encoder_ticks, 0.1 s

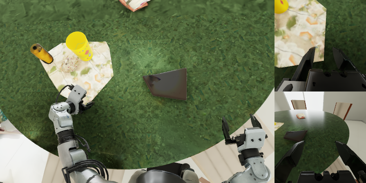R joints -27 -8 -32 -50 -24 72 67, 308 -204 160, 93 27 -26, 27 -96 -2, 82. L joints -39 64 3 44 -7 28 -67, 311 369 31, 54 -27 -80, -44 -90 0, 46. Camera 145 24 866, 27 16 -95, 19 -97 -11
1740,1962,1686,1482,1773,2867,2809,82,1607,2779,2079,2545,1969,2365,1284,46

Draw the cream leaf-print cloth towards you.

1740,1962,1686,1482,1773,2867,2809,82,1601,2769,2073,2565,1974,2349,1287,45
